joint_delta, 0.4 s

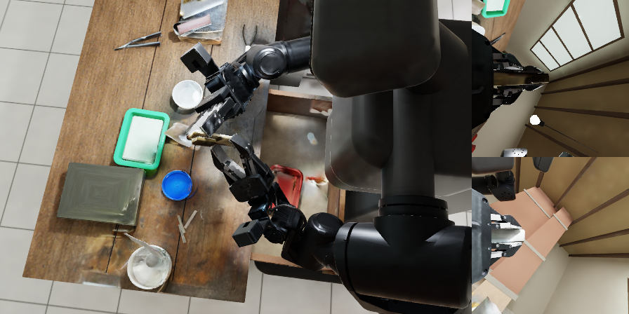R joints 16 -15 17 -115 -65 26 54, 295 20 302, 21 81 55, 72 25 -64, 31. L joints 38 22 -29 -117 53 -22 -41, 247 26 252, 63 -62 47, -73 -25 64, 44. Camera 203 248 948, 3 -28 -96, -99 -11 0

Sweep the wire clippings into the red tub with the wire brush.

R499497497501497501502469 L512515509500515490482502
